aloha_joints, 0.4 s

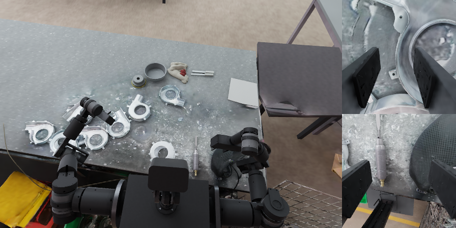R joints 159 -83 55 111 74 -133 -97, 330 -253 185, 12 21 -97, 1 -98 -21, 59. L joints -130 -66 122 -87 -41 95 2, 525 418 48, 21 -12 -97, -52 -86 0, 33. Camera -99 -6 1216, 52 2 -86, 7 -100 2
[-2.278, -1.146, 2.137, -1.511, -0.714, 1.666, 0.028, 0.39, 2.776, -1.451, 0.967, 1.945, 1.293, -2.315, -1.690, 0.69]

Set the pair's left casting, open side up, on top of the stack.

[-2.245, -1.148, 2.142, -1.502, -0.694, 1.629, 0.034, 0.39, 2.776, -1.451, 0.967, 1.945, 1.293, -2.315, -1.690, 0.70]
